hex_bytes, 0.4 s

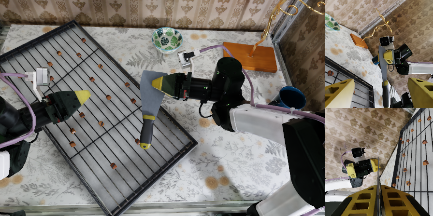R 20 516 352, -99 5 13, 11 89 44, 2. L -154 504 303, 86 -3 50, 26 -82 -51, 65. Camera 727, 6 88 48, 100 -7 0

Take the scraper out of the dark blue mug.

8038758798317AE855FED7A57B08477F37BE6F94C3
